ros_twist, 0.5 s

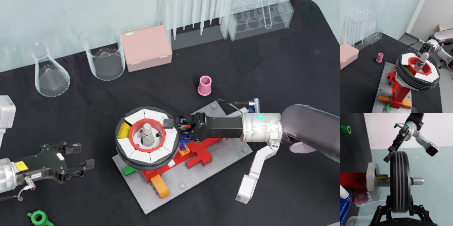R 475 -5 208, 22 98 2, 1 -2 100, 30. L 464 178 190, 21 -87 -45, -85 -39 35, 46. Camera 93 86 1089, 42 -10 -90, -23 -97 0

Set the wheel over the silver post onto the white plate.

right_twist: {linear: {x: 0.001, y: 0.000, z: -0.008}, angular: {x: 0.00, y: 0.00, z: 0.00}}
right_gripper: {position: 0.000}
left_twist: {linear: {x: 0.000, y: 0.000, z: 0.000}, angular: {x: 0.00, y: 0.00, z: 0.00}}
left_gripper: {position: 0.045}
